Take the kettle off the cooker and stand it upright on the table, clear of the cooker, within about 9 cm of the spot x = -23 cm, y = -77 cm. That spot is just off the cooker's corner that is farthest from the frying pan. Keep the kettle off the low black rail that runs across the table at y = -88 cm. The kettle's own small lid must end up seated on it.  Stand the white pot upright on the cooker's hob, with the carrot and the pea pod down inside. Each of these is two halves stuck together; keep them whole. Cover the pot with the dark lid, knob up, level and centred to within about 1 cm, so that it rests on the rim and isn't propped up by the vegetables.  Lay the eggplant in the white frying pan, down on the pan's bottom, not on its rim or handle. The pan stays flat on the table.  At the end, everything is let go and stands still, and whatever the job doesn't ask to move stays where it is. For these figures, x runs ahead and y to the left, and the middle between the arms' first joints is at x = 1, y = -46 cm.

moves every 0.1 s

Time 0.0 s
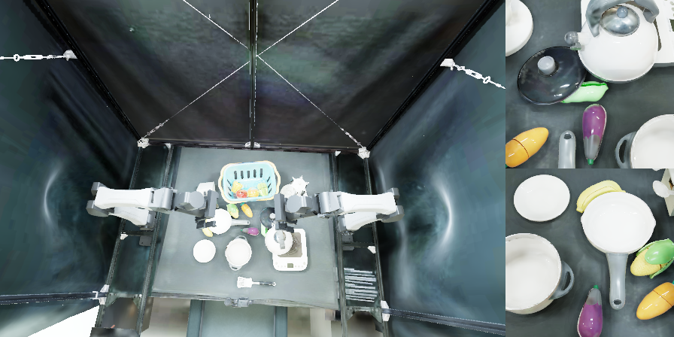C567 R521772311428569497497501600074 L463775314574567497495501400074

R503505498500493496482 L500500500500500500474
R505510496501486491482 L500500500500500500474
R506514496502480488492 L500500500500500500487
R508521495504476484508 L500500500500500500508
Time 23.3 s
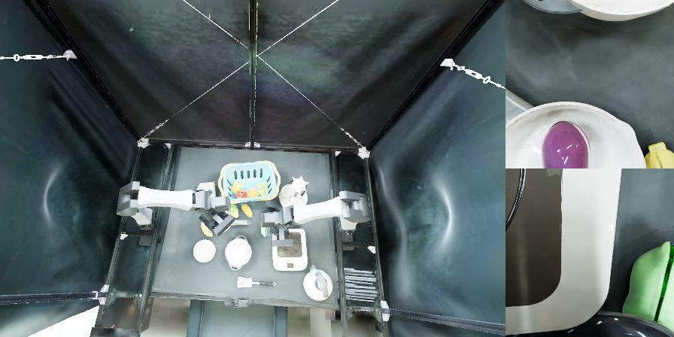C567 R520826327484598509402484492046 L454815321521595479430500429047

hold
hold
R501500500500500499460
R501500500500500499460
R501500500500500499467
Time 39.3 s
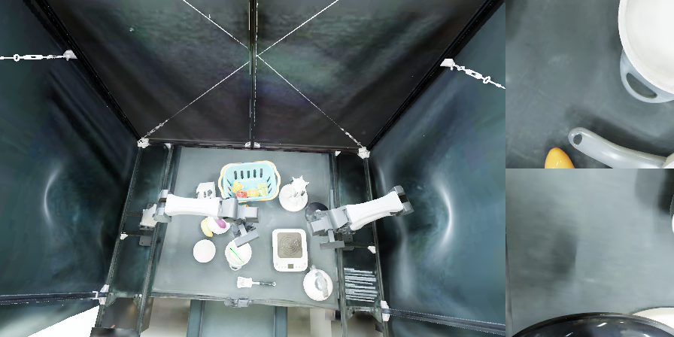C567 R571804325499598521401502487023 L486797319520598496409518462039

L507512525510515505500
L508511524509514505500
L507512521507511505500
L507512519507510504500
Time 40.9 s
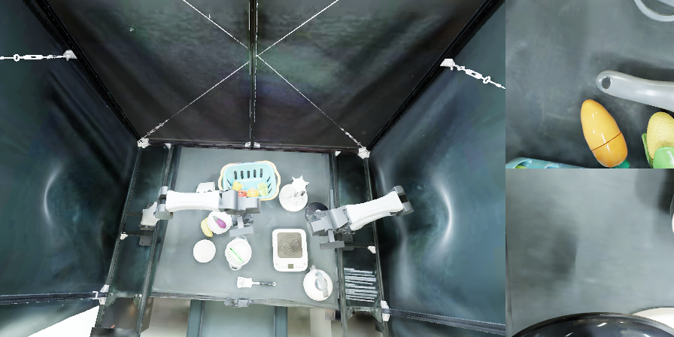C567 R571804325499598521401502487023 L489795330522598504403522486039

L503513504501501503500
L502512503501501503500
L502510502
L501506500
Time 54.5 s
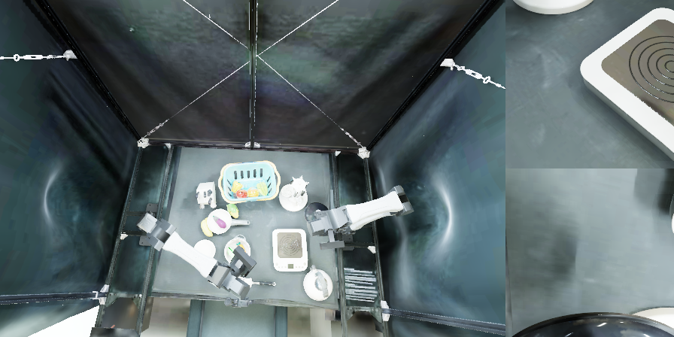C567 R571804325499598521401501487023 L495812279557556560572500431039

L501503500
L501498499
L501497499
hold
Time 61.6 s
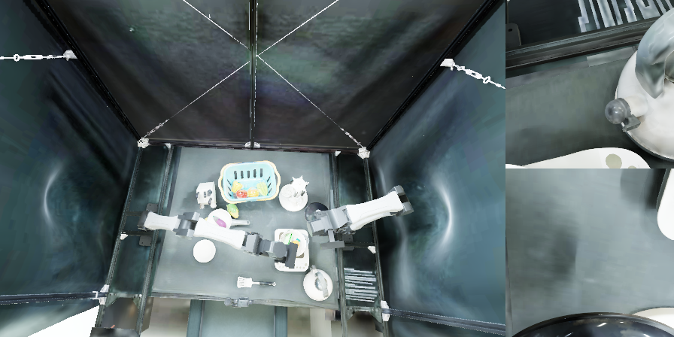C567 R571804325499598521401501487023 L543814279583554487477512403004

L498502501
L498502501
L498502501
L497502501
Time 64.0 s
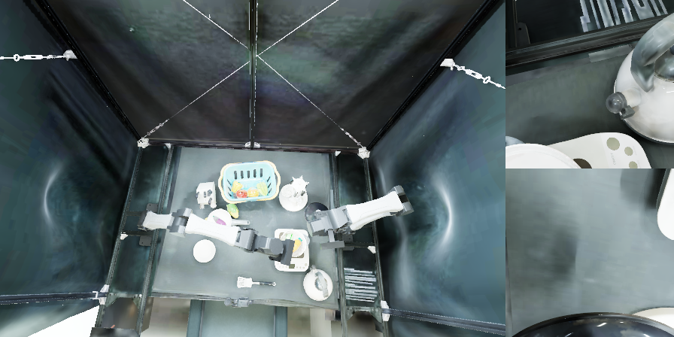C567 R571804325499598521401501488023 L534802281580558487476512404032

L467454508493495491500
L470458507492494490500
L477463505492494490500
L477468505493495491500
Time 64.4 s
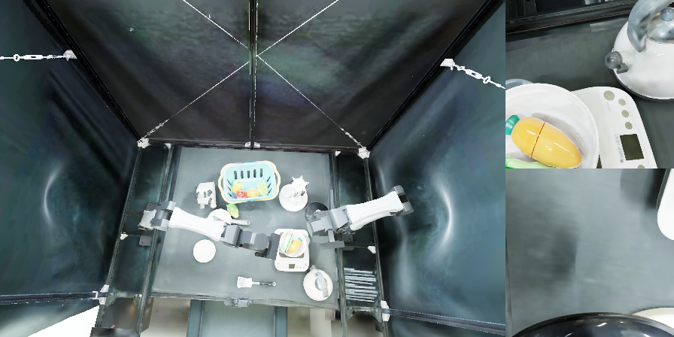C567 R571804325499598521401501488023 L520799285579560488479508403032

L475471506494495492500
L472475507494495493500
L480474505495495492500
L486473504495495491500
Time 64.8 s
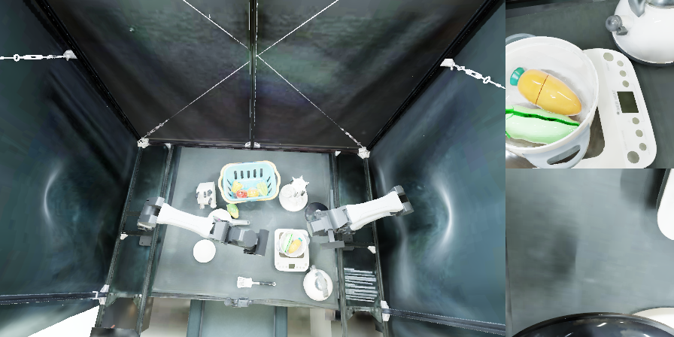C567 R571804325499598521401501488023 L509799287577563488481505402032

L490473504495495490500
L490475504495495491500
L492475504496495491500
L496474503496496490500
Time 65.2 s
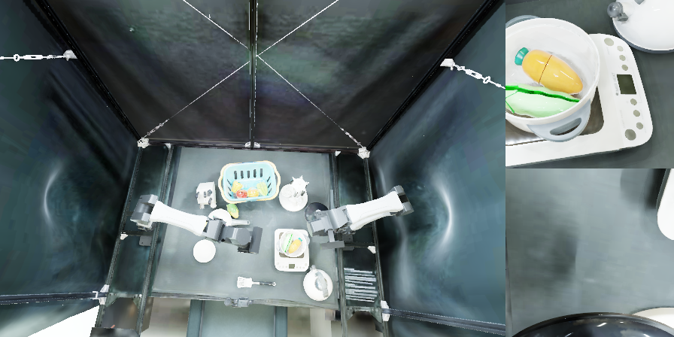C567 R571804325499598521401501488023 L503798288576564488482503402032

L498475503497496490500
L499477503497496490500
L500477503497496490500
L500477503497496491500
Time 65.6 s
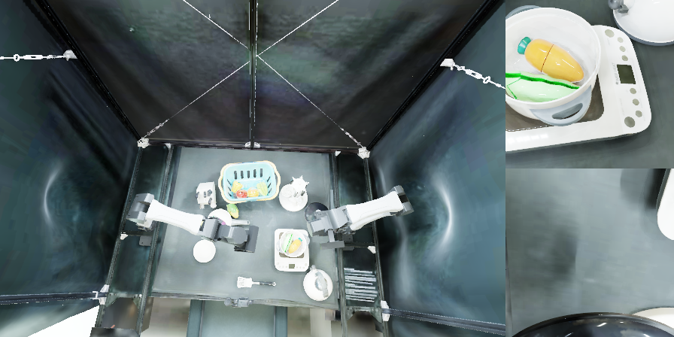C567 R571804325499598521401501488023 L499798289576564488483502401032

L501476502497496491500
L504476502497496490500
L504478502497496491500
L506480502498496491500
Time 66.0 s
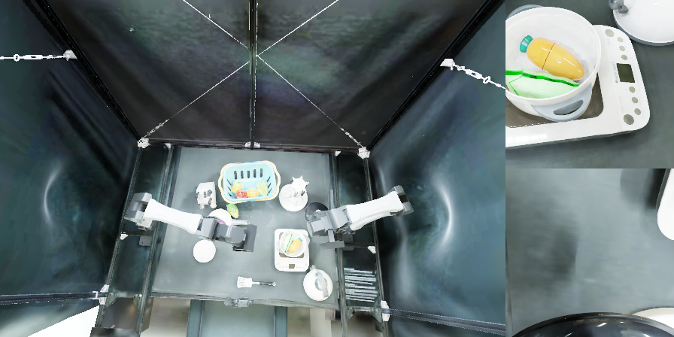C567 R571804325499598521401501488023 L498797289576564488484502401032

L507480501498496491500
L507480501498497491500
L507480502498497491500
L507481501498497491500
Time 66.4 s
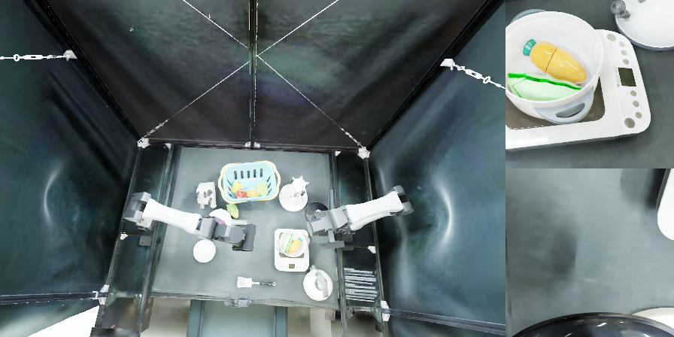C567 R571804325499598521401501488023 L498795290578562489485501401032

L507484500499498493500
L506490500499498495500
L503497499
hold
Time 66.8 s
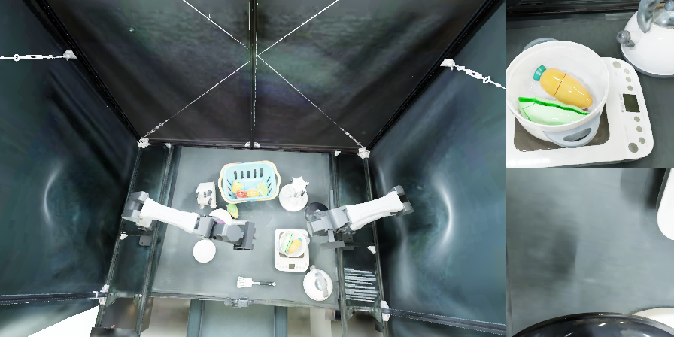C567 R571804325499598521401501488023 L500791290582556490487501401032

L499503499
L499503499
L499503499
L499503499
L499503499
L499503500
L499503500
L499503500
R490498489502498500490 L499503500
R480496478503496500490 L499503500
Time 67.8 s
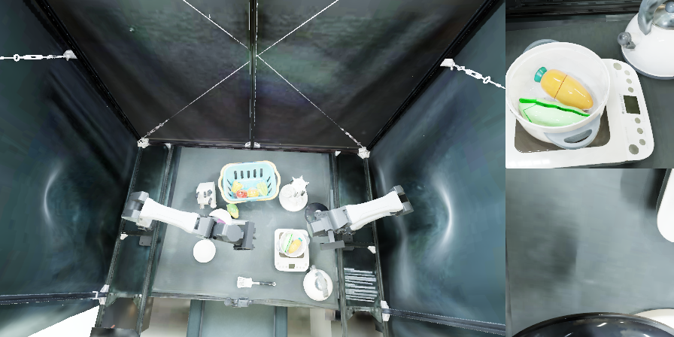C567 R570804324499598522401502485023 L500791290582556490488501401032

R478495478503496501490 L499503500
R473492476503497502490 L499503499
R471490475503497504490 L499503500
R468488471503495504490 L499503500
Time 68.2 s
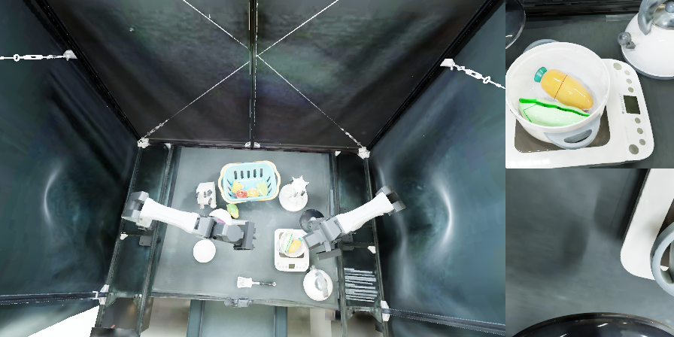C567 R563803316500597524403506478023 L500791290582556490488501401032

R467489469503495504490 L499503500
R466490469503495504490 L499503499
R468490471503495505490 L499502500
R467492469502495505490
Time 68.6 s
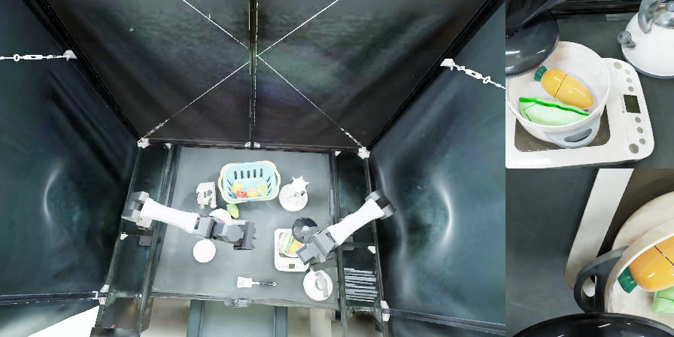C567 R554801306497596526405505471023 L500791290582556490488501401032

R468493470502495505490 L499502500
R469495471502495505490 L499502500
R476496478501496505490
R481502484501497504490
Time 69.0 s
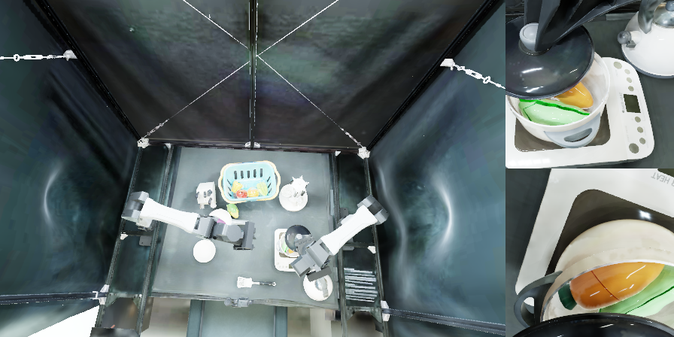C567 R546800298494596527406503466023 L500791290582556490488501401032

R484506487501498504490
R484509487501498503490
R484508487501498504490
R487505490500498504490
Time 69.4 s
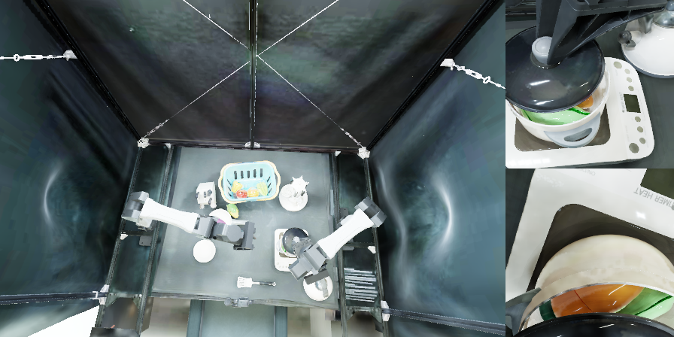C567 R543803296493596527407503464023 L500791290582557490488501401032

R491504493501499503490
R494506496
R496508497
R497511498
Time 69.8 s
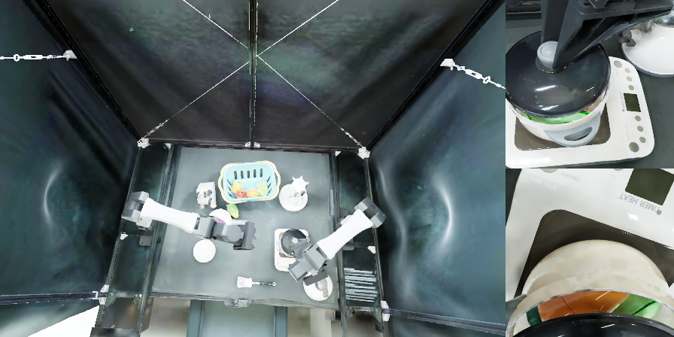C567 R542803294491596526407501464023 L500792290582557490488501401032

R499513500503499500490
R500512501503499499490
R500509500503499499490
R499507500
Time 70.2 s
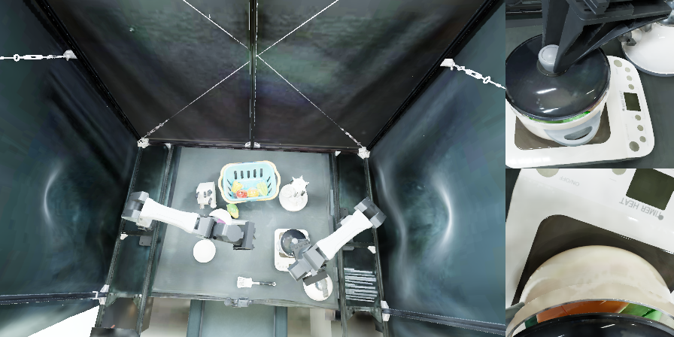C567 R542805295491596526407501464023 L500792290582557490488501401032

R500507500
R500507500
R500507500
R500506500
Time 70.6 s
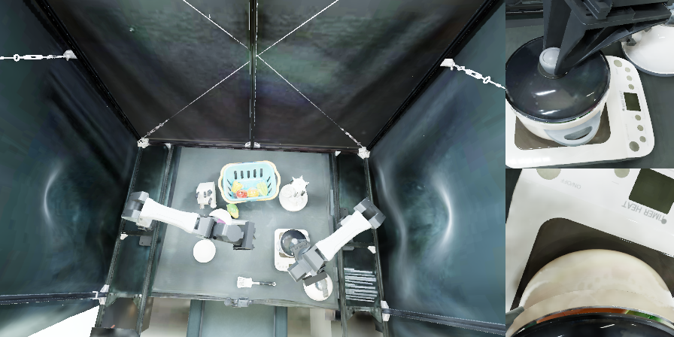C567 R542806295491596528407502463023 L500792290582557490488501401032

R500503501
R500502500
R500502500
R500502500
R500502500
R500502500
hold
R500502500
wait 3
R500502500500501500519
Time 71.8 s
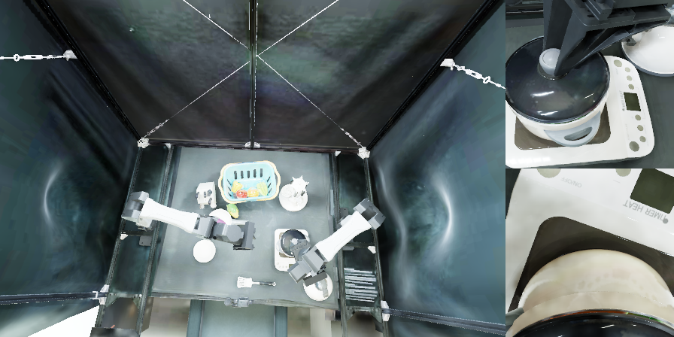C567 R542806295491595529407502463023 L500792290582557490488501401032

R500502500500500500520
R500502500500500500519
hold
hold
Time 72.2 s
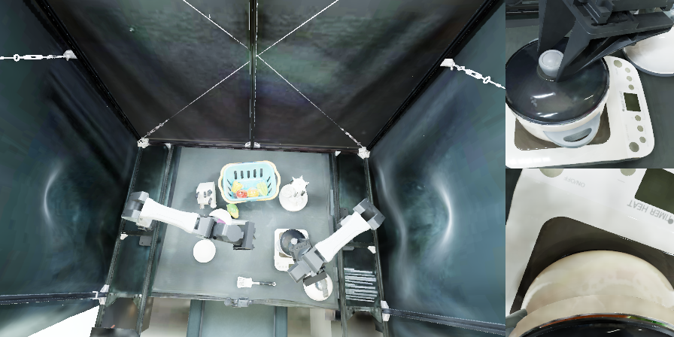C567 R542806295491595530407503463043 L500792290582557490488501401032

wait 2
R504483502
R507467505500501501500
R503449502498501504500
R499432498495500508500
R500443500496500508500
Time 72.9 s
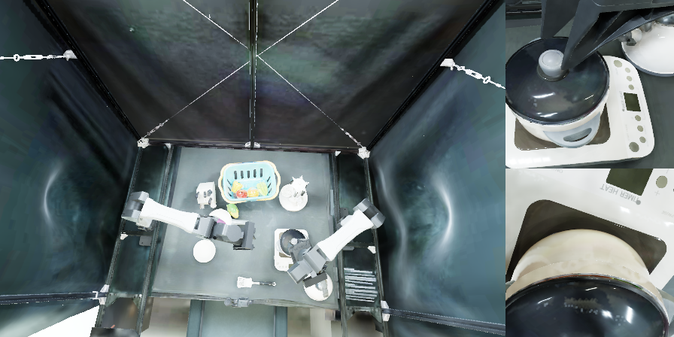C567 R539797293486595526407496463043 L500792290582557490488501401032

R507460505498501505500
R512477509
R511483508
R508483506
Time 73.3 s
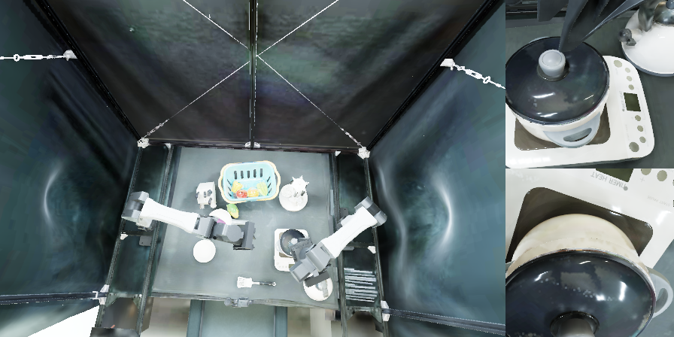C567 R540793293485596526407496464043 L500792290582557490488501401032

R508483506
R506484505
R504487504
R502492503
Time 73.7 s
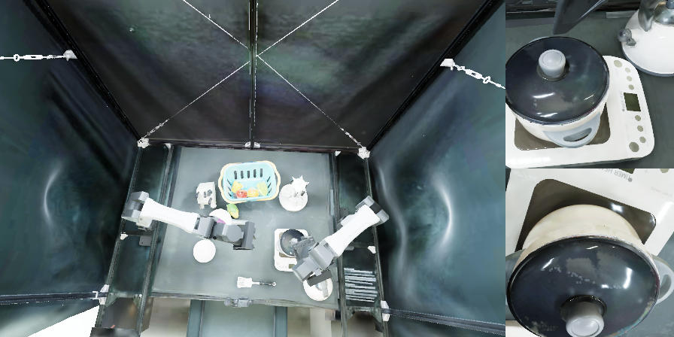C567 R542789294485595525407495464043 L500792290582557490488501401032

R501497502
hold
hold
hold
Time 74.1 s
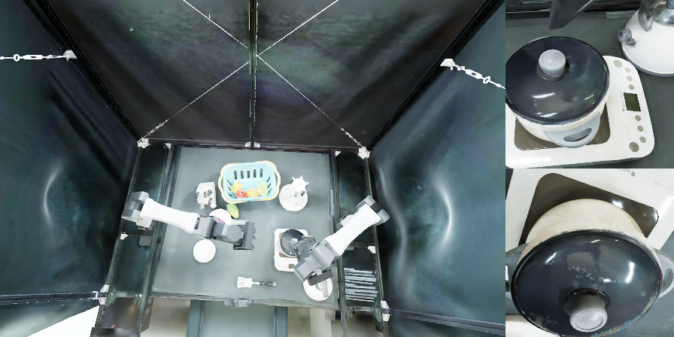C567 R542789295485595526407495464043 L500792290582557490488501401032

hold
hold
hold
hold
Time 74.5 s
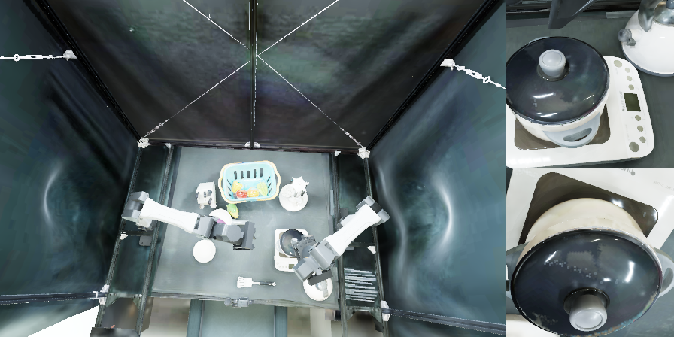C567 R542789295485595527407495464043 L500792290582557490488501401032

hold
hold
hold
hold
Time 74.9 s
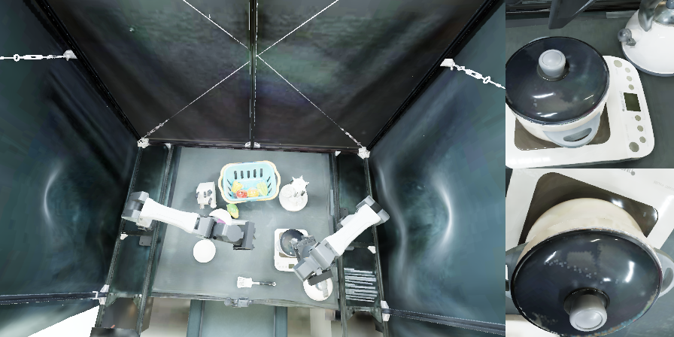C567 R542789295485595527407495464043 L500792290582557490488501401032

hold
hold
hold
hold
